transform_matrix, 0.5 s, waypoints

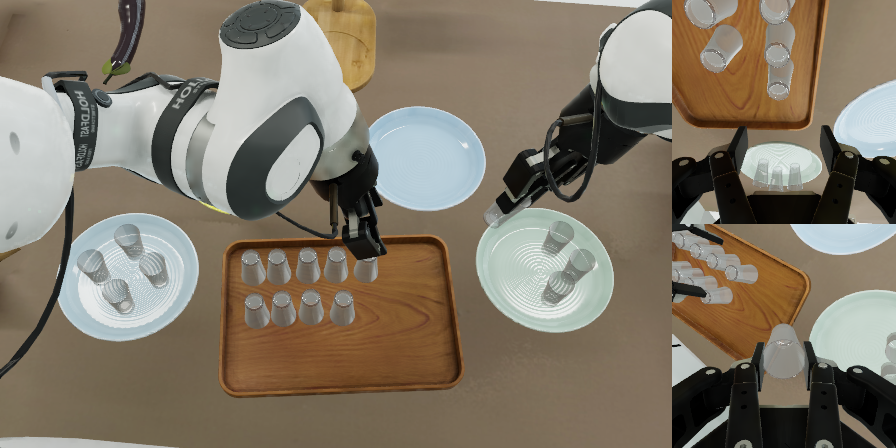R 401 -193 186, -13 39 -91, 50 -77 -40, 33. L 392 -38 117, -1 -35 -94, 100 9 -4, 67. Camera -16 3 850, 49 1 -87, 6 -100 2
right matrix: 0.858 0.497 -0.129 0.401 0.504 -0.769 0.394 -0.193 0.096 -0.403 -0.910 0.186; gripper: 0.033
left matrix: -0.098 0.995 -0.010 0.392 0.933 0.088 -0.349 -0.038 -0.346 -0.044 -0.937 0.117; gripper: 0.067

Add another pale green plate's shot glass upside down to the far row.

right matrix: 0.904 0.384 -0.188 0.436 0.407 -0.640 0.652 -0.125 0.130 -0.666 -0.735 0.195; gripper: 0.000
left matrix: -0.077 0.995 0.058 0.412 0.790 0.096 -0.605 0.019 -0.608 -0.001 -0.794 0.166; gripper: 0.068
